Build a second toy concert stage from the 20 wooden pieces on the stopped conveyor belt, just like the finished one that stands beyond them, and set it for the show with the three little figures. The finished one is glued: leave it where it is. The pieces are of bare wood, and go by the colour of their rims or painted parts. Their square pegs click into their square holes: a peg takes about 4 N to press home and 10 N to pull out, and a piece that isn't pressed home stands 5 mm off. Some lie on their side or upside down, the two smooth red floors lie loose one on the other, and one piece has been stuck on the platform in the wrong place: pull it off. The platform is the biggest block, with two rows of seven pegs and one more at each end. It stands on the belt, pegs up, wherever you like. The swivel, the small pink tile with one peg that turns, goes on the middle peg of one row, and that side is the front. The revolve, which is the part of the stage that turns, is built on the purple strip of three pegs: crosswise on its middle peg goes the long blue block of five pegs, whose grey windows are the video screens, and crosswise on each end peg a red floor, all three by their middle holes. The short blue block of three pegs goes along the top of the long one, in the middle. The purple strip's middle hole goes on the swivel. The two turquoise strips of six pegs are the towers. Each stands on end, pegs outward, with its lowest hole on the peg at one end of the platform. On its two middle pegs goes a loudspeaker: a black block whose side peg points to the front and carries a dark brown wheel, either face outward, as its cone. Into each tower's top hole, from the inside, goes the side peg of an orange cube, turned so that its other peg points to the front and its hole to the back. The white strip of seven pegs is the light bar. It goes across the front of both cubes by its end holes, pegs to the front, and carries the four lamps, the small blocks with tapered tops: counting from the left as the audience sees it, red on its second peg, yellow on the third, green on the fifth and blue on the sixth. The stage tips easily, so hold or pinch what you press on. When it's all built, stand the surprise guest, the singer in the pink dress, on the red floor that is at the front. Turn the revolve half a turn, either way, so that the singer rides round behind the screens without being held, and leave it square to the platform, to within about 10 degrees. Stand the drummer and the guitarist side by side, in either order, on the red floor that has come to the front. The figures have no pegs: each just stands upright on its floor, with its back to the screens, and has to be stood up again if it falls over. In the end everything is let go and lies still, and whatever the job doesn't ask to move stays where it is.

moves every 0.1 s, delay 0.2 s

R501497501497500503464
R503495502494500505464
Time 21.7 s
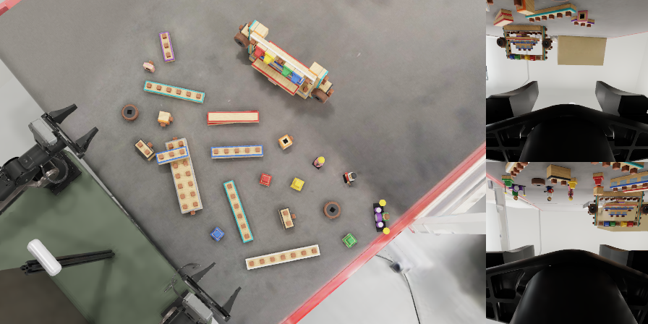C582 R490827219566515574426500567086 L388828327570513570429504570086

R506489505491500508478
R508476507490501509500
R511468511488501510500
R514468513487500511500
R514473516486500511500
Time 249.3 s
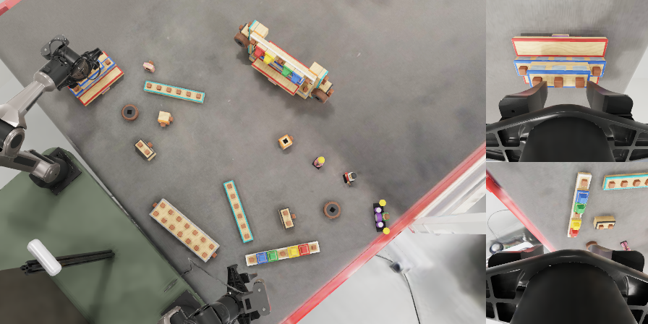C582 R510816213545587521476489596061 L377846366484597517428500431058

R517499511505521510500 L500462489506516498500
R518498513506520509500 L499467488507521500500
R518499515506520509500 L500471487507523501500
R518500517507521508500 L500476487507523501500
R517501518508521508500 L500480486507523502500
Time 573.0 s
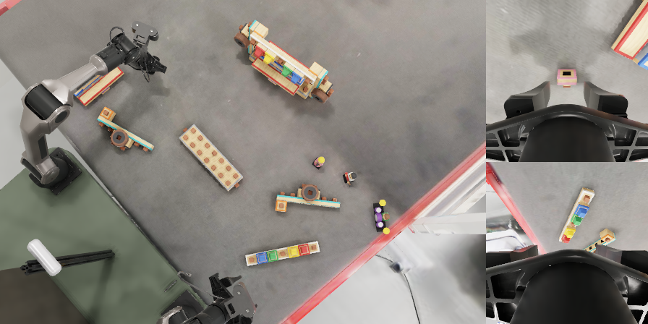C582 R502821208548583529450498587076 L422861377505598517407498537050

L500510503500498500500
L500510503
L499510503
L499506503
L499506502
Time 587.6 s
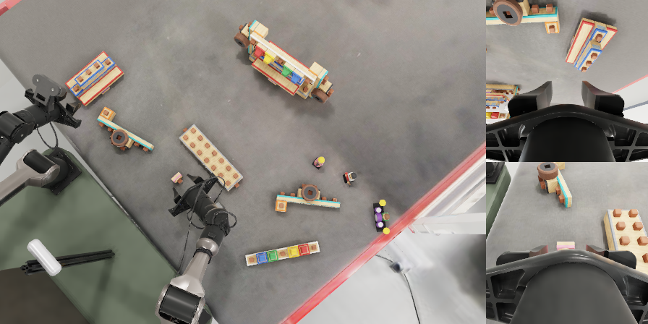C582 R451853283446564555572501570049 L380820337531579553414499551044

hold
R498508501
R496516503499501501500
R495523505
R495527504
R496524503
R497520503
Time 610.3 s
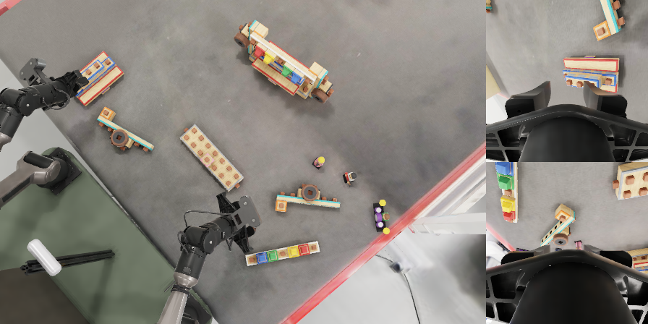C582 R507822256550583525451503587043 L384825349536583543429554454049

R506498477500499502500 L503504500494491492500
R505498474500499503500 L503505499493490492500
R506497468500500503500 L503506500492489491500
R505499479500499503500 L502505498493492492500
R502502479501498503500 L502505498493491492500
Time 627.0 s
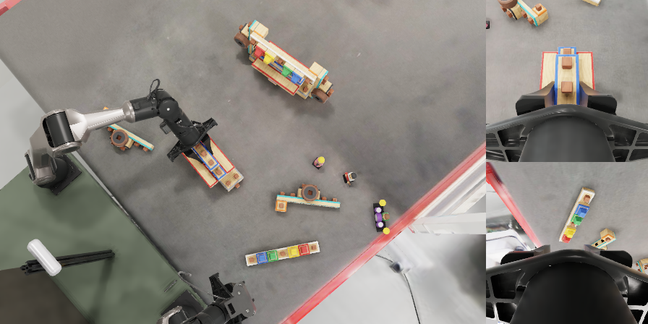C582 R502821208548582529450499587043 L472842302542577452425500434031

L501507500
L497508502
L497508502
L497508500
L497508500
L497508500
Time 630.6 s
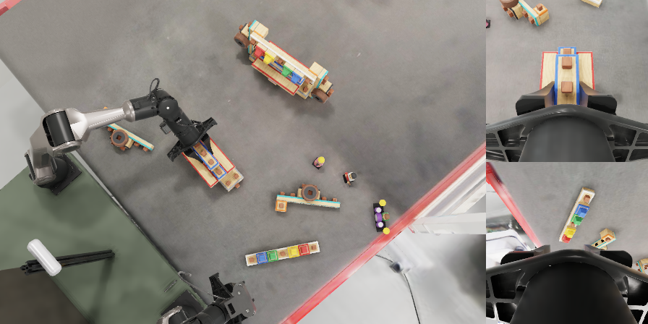C582 R502821208548582529450499587043 L471842302543576451425499433031

L506500501
L503502499
L500503498
L499503498
L499503497
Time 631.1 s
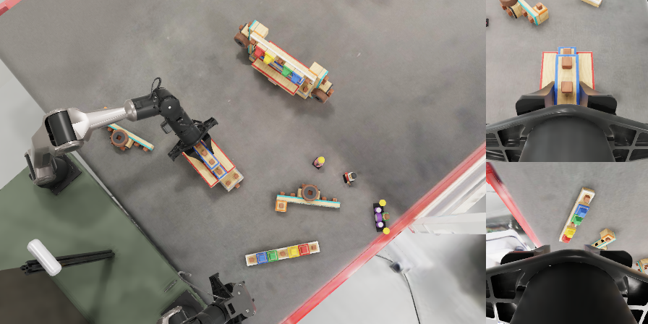C582 R502821208548582529450499587043 L472842302542576450425498434031

L499503497
L500503498
L500503498
L499503498
L500503497
L500503498
L500501497
L501499497
L501499496
L501499495
L502499495
L502499494
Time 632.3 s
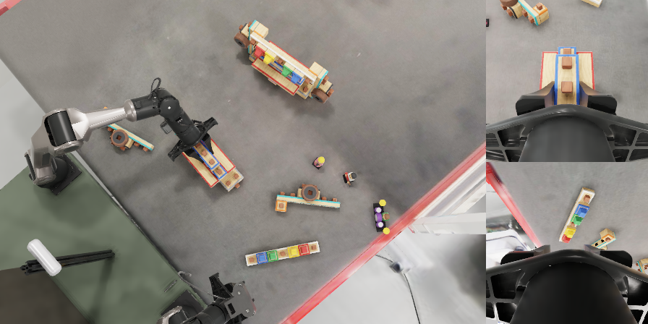C582 R502821208548582529450499587043 L472842302542576451425498434031

L502499493
L502499493
L500498498
L499492500
L500493501
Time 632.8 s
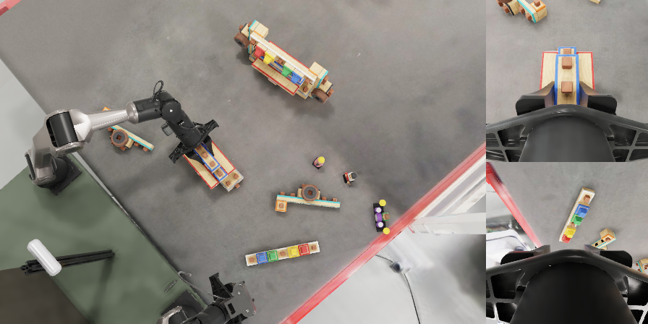C582 R502821208548582529450499587043 L472845301541577451425498434031

L500493502
L500493501
L500493500
L500493500
L500493500
L500494500
L500494500
L500494500
L500495500
L500496500
L501497500
L501498500
L501498500
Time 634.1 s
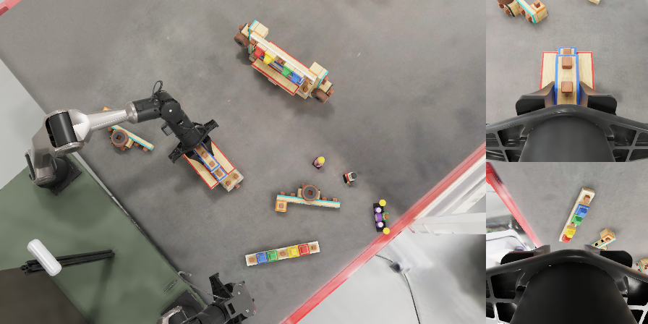C582 R502821208548582529450499587043 L472844301541577451425499434031

L501498500
L501498500
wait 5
L500502501
L500505501
L500508501
L499509501
L499511501501500502490
L498513501
L497515501501500503490
L496518501501500504490
L495519501502500504490
L494521502502500505490
L493523502502501506490
L492525502502501507490
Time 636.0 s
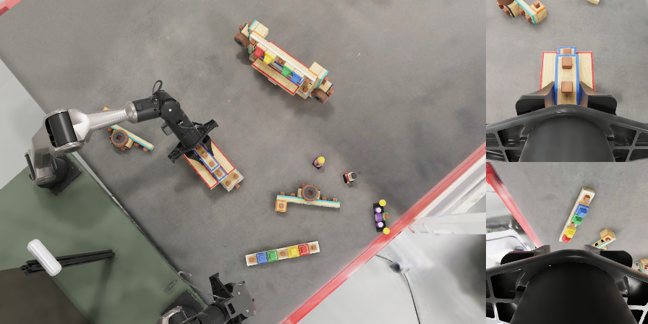C582 R502821208548582529450499587043 L472844301542577451425499434031

L492525502502501506490
L491526501502501507490
L490528501502502507490
L489530500502502508490
L488532499502502509490
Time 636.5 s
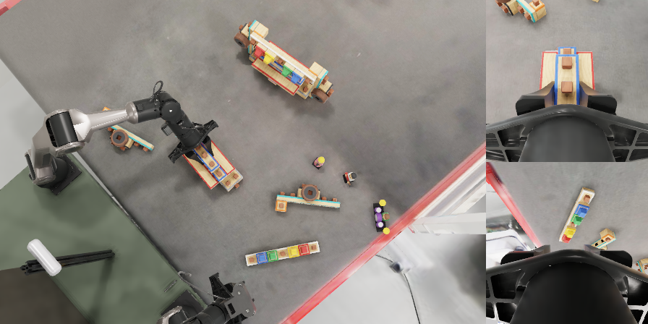C582 R502821208548582529450499587043 L472845301541577451424499435031

L500500500500500500490
L500500500
L499504500
L499504499
L501501499500500500490
L503497498499500499490
L502498498
L502498498
L502498498
L502498498
L502498498
L502498498
L502498498
L502498498
L502499498
L502499499
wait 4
R503497502497496499533 L500500501501500500515
R506494504494493498533 L499501501501500500515
R511492508490488498519 L499502501501500501510
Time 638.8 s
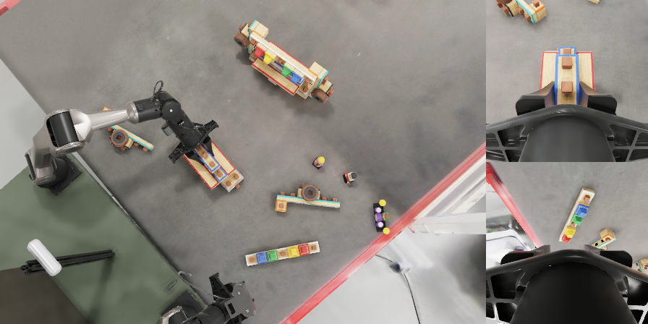C582 R502820209549582529449500586065 L472844301542576451424499434039

R514491510487485498500 L497504501
R516492511484482497500 L496497502
R516492511483481496500 L495491502
R516493512483481496500 L494480502
R516494512483481496500 L493472502
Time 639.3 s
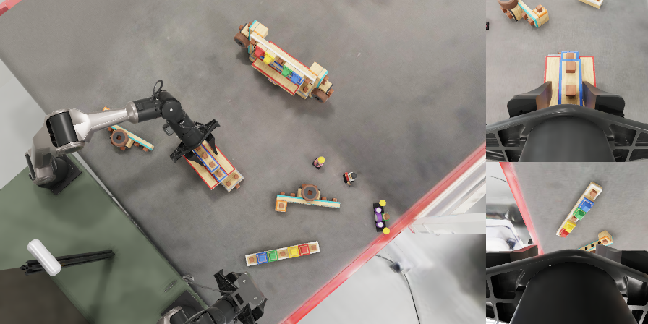C582 R508816213547585525434514574076 L473842301543576450425499434045

R515495511484482497500 L484474512503498502500
R514497510485483497500 L475480522504495502500
R510497508488487497500 L475490527504494502500
R509497507489488497500 L470501530503493504500
R509497507489488497500 L466510531503493505500
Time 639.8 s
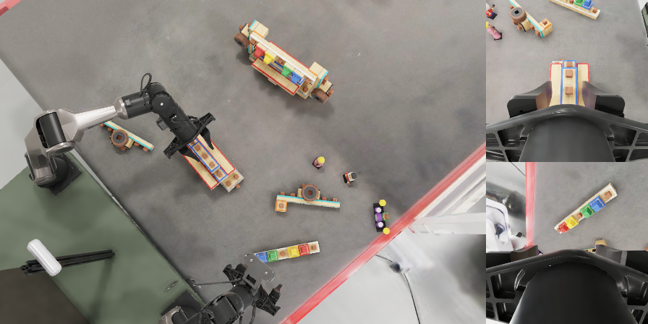C582 R516815219544588519420529552076 L469828305546575453427503432045

R509498507489487497500 L463513531504493505500
R509498507488487497500 L460515529504494505500
R509497508488487497500 L458517527504494505500
R509497507488487497500 L458518525504494506500
R509497507488487497500 L457521521503495506500
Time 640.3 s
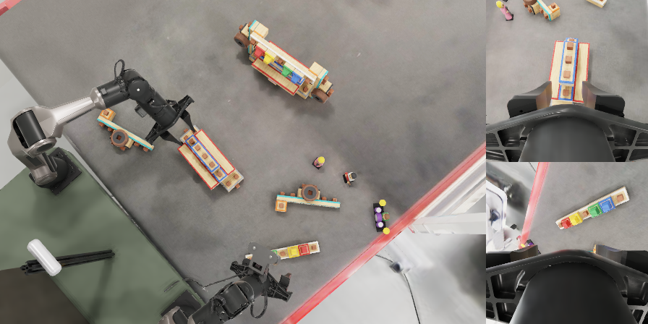C582 R522815225544588515413538533076 L455827315549577459433503426045

R508497507488487497500 L456524518502495507500
R508497507488487497500 L456526516502495507500
R508497507488488497500 L455528513501495508500
R508498507488488497500 L454530511501495508500
R507497507488488496500 L454532509501496508500
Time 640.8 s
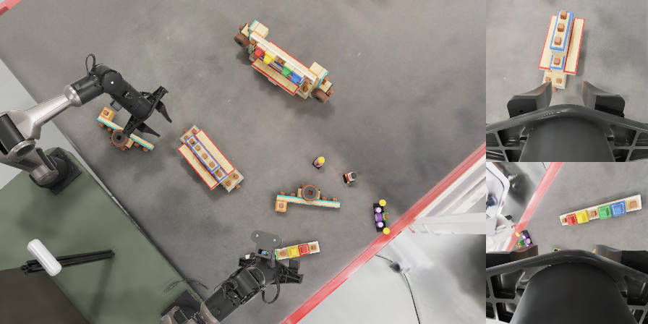C582 R527815231544589511410543511076 L439829321549580465439503421045

R507497507488487496500 L454535506501496508500
R507497507488487496500 L454537504501495508500
R507497506488487496500 L455538503501495508500
R506497506488487496500 L455540501500495508500
R506496507488487496500 L456542498500495509500
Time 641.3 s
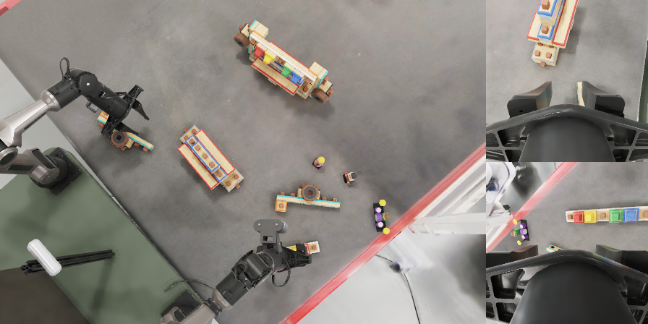C582 R532817237545589507412546489076 L422835323549582471445503416045

R506496506488488496500 L457543496500496509500
R507497508487486495500 L460545494499496509500
R509498511485484495500 L461547492498496509500
R510499513484482494500 L471538492498498508500
R510499514483482494500 L481528494497500507500
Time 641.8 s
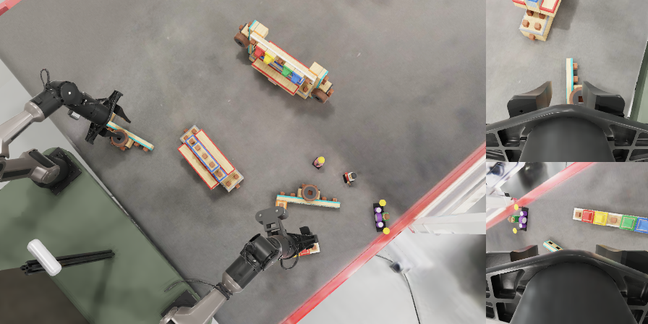C582 R537821245547588503418545465076 L408845322549584478452504412045

R509499514483482494500 L488521495497501506500
R509498515483482494500 L490519495496502506500
R508499514483482494500 L490519494495502507500
R507499513483482493500 L490519494495501507500
R506499513483481493500 L491517495496501506500
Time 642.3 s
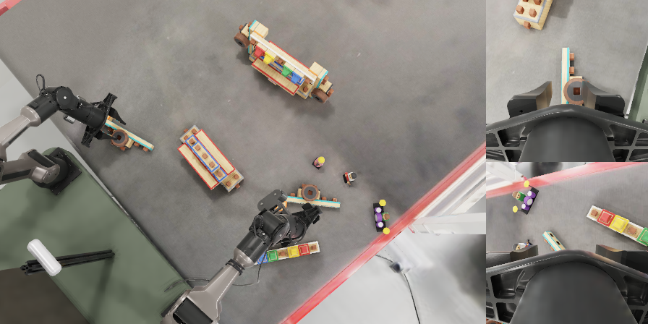C582 R543828257550586499433538436076 L406848321549585479453505412045

R506497514484481493500 L493512496497501504500
R506497516484481492500 L496507498498501503500
R506496517484481492500 L498503499
R506496517484481492500
R505495516485482492500
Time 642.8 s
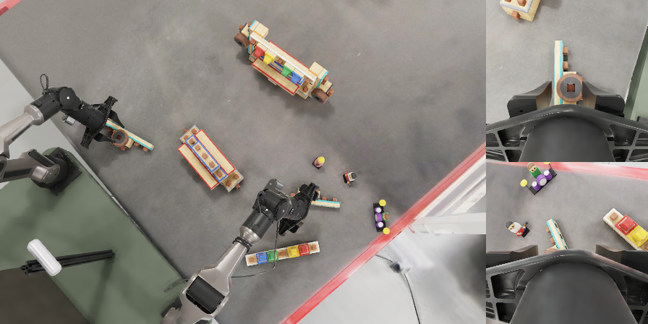C582 R546838268554584495456524414076 L404852320544586476452500412045

R503487507490488492500
R502485505491489492500
R502483505491490492500
R503482505491490492500
R503479501493492493500
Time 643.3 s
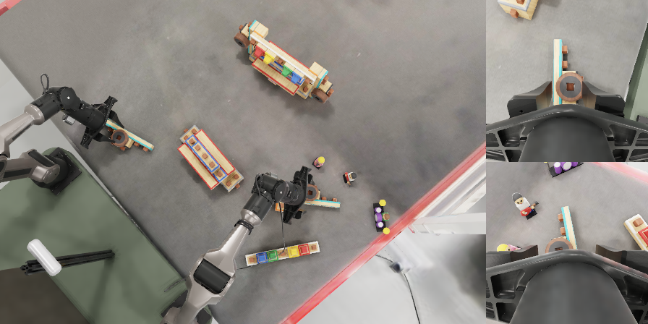C582 R546847276558582495475511404076 L404852320544587476452499412045

R502477499494494493500
R502475497496495493500
R502475496496496493500
R502475496496496494500
R502475495496497494500
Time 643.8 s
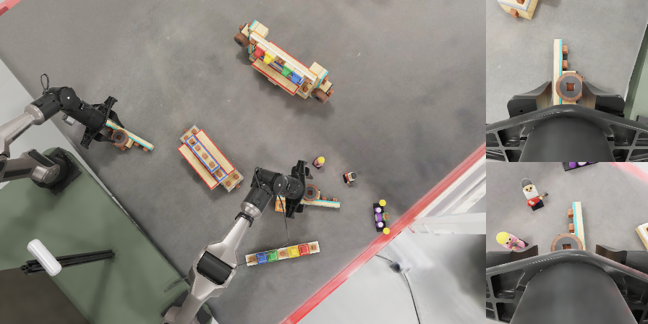C582 R547852280559580495485505401076 L404852320544587476452499412045

R503474496496497493500
R503471495497497493500
R502468494498498493500
R502466492498499494500
R501466491499500494500
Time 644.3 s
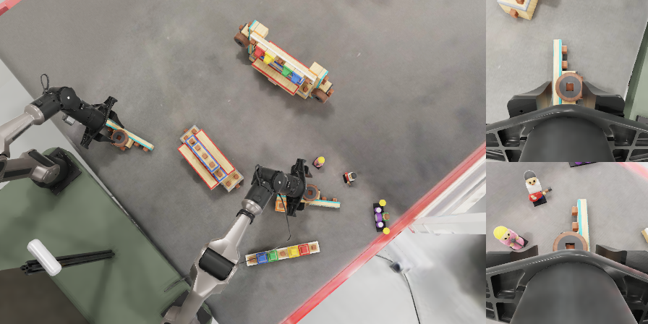C582 R547855281560580495489502401076 L404852320544587475452499412045

R501466491499500494500
R501466491499500494500
R500469491499500495500
R500475493499501496500
R499486494
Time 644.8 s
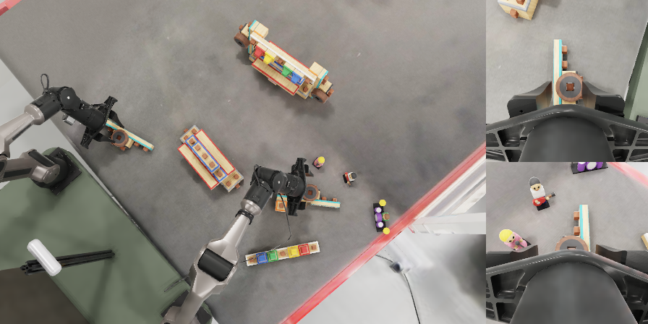C582 R548850281563578496490503401076 L404852320544586475452499412045

R499495497
hold
hold
hold
R503510499 L500500500500500500532
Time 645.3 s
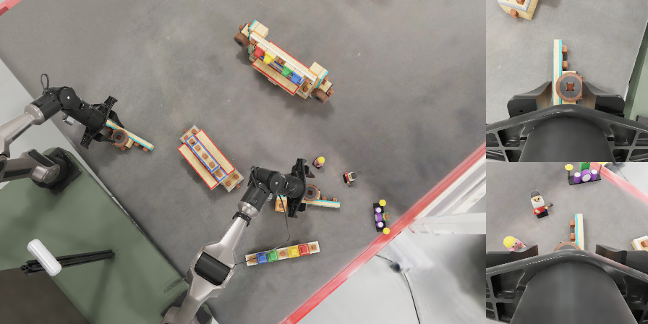C582 R548846280564576495490502401076 L404852320544586475452499412045

R505519498 L500500500500500500532
R506531499 L502510498500500500518
R507538500 L503519497
R507532500 L503518497
R509529500 L504521496
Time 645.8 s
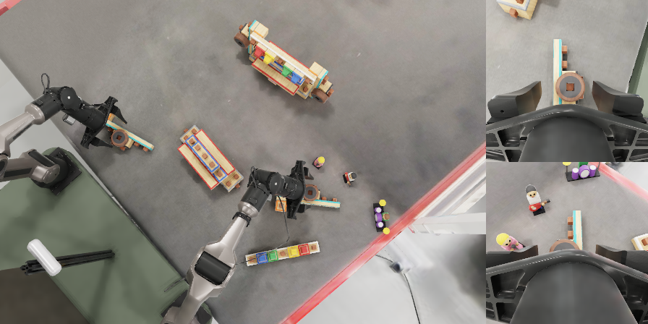C582 R548853279565576494490501401076 L404854320543587475452498412076

R510524500 L505522496
R510523499 L505523496
R508519498 L503516497
R507517498 L503513497
R507515499 L502513496
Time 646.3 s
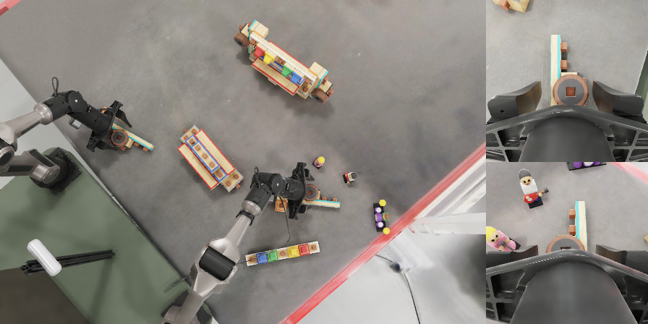C582 R550861279565576494490501401076 L406861319544586475452499412076

R506515499 L501513496
R506515498 L501512496
R505512498 L500508497
R505512498 L500508497
R506512498 L499509496
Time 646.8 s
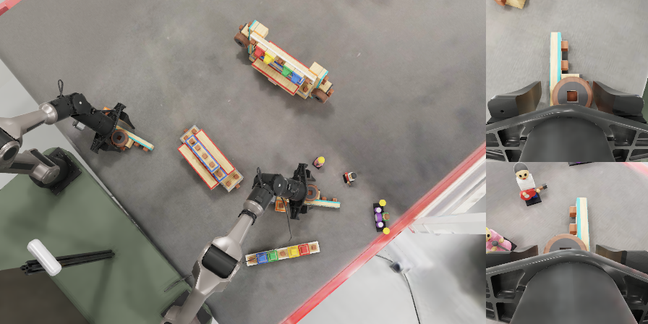C582 R551864279565576494490501401076 L407865319544586475453499412076

R506514498 L499511495
R505512498 L499508496
R504509498 L498506496
R503506498 L498503496
R503506498 L497503496
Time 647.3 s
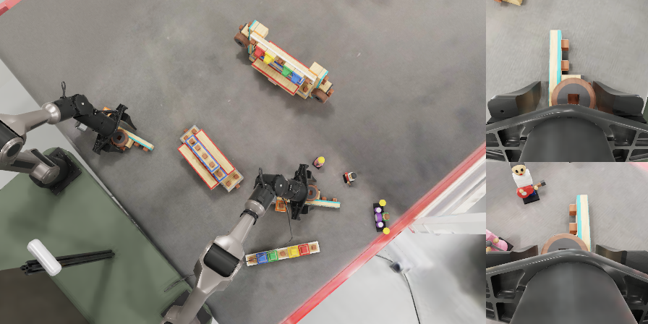C582 R552866279565576494490501401076 L408867319544586475453499412076

R503506498 L497503496
R503506498 L497502496
R502505499 L498502497
R501504499
hold
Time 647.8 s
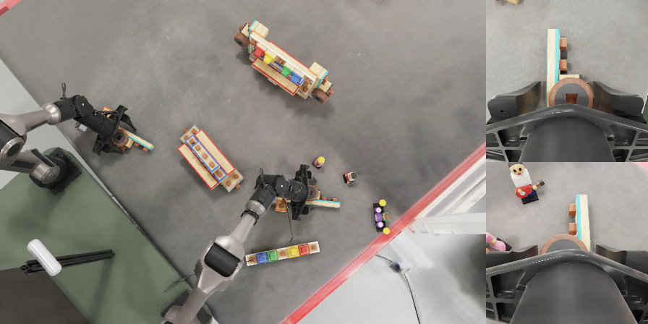C582 R553867278565576494489501401076 L407868318543587475452499412076

hold
hold
R500500500500500501468 L500499500500500500469
R500500500500500501468 L500499500500500500469
R500500500500500501482 L500499500500500500482
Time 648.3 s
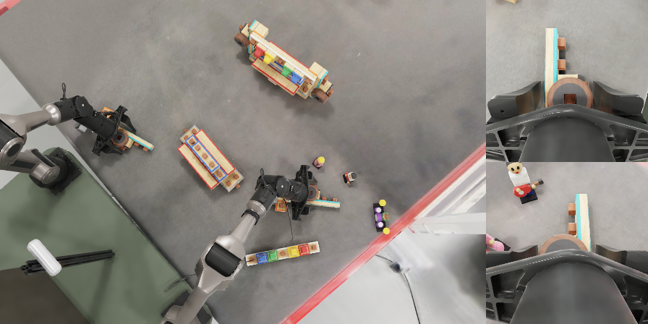C582 R553868278565576494489501401063 L407868318543587475452499412063

R500500501500500501487 L500499500500500500488
R500500501500500501487 L500499500500500500487
R500500501500499500487 L500499500500500500487
hold
hold
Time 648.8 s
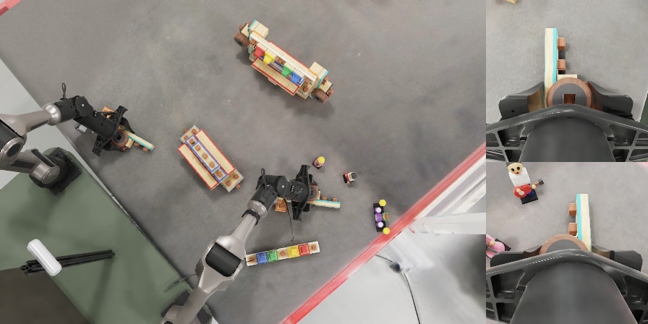C582 R553868279564577495489502401058 L407868318543587475452499412058

hold
hold
R499492500500500500490 L501491501
R500483500 L501483501501500499490
R495474499504503502490 L505479504504503498490
